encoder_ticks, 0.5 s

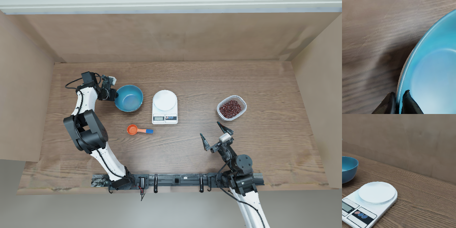R joints 16 1 2 0 -16 -7, 216 -145 226, 85 53 2, 52 -84 12, 91. L joints 20 125 95 -43 24 29, 474 352 88, 40 -28 -88, -26 -95 19, 5. Camera 38 26 912, 35 1 -94, -2 -100 -1
2234,2055,2065,2049,1871,1973,91,2276,3466,3130,1554,2319,2377,5

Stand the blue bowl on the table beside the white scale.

2234,2055,2065,2049,1871,1973,91,2286,3504,3098,1575,2327,2388,0
